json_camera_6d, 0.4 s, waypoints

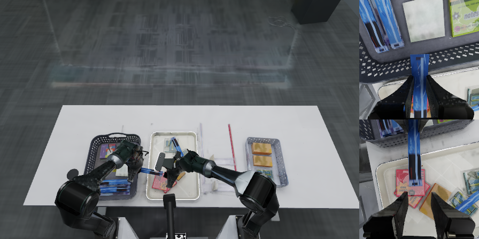R -54 240 933, -40 39 83, 24 -83 51, 37. L -197 233 961, 0 54 84, 19 -83 53, 19. Camera 1031, -1 -54 -84
{"right": {"position": [-0.054, 0.240, 0.933], "rotation": [-0.882, -0.407, -0.240, 0.244, -0.828, 0.506], "gripper": 0.037}, "left": {"position": [-0.197, 0.233, 0.961], "rotation": [-0.982, -0.160, 0.098, 0.187, -0.829, 0.526], "gripper": 0.019}}

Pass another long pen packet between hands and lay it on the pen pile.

{"right": {"position": [-0.033, 0.226, 0.957], "rotation": [-0.818, -0.560, -0.133, 0.447, -0.763, 0.468], "gripper": 0.038}, "left": {"position": [-0.244, 0.240, 0.956], "rotation": [-0.990, -0.120, 0.078, 0.143, -0.836, 0.530], "gripper": 0.006}}
